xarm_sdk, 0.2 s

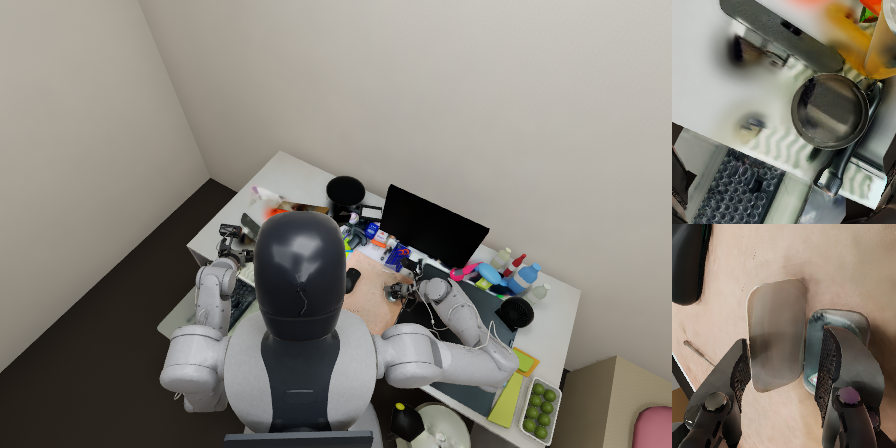R 359 -309 31, 35 62 -70, 2 -75 -66, 41. L 458 241 216, 80 -12 -58, -16 -99 -2, 121. Camera -194 -49 1342, 55 -4 -83, -3 -100 2
right.set_servo_cartesian([358.8, -308.9, 30.8, -137.0, -15.9, -13.1])
right.set_gripper_position(289)
left.set_servo_cartesian([457.9, 240.9, 215.9, -178.3, -54.3, -10.4])
left.set_gripper_position(850)

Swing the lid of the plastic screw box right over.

right.set_servo_cartesian([355.4, -318.8, 23.5, -132.3, -13.5, -14.7])
right.set_gripper_position(257)
